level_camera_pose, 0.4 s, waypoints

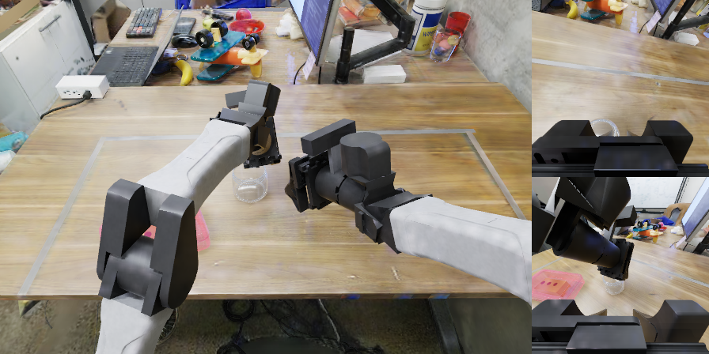R 59 506 447, -54 38 75, 82 4 57, 49. L -10 550 558, 7 72 69, 99 -16 7, 28. Camera 631, -1 73 68, 100 1 0
R515626362446538575582504557049 L497637389507572569599484507028

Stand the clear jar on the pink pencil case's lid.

R515626362446538575582504557050 L497640389507574567599485506028
